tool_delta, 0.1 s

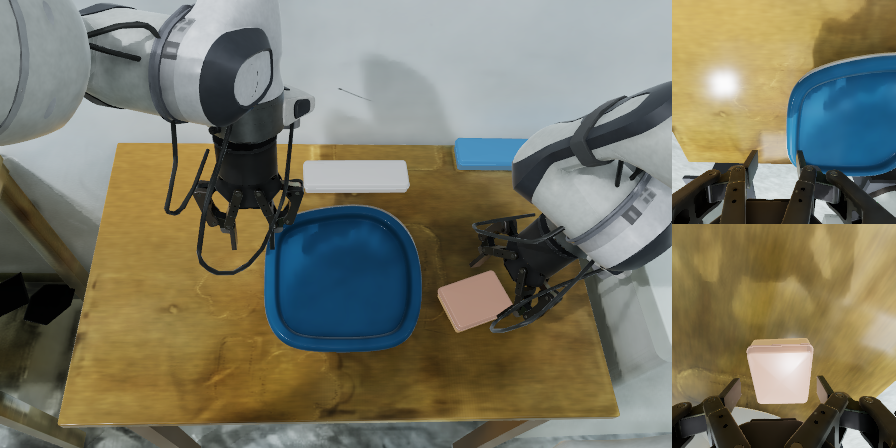R 277 810 339, -39 91 -13, 37 2 -93, 87. L -81 692 359, 2 93 -38, 100 1 5, 48. Camera 852, 4 87 49, 100 -5 0

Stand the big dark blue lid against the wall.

R499501482498500502501 L502514507498497499499
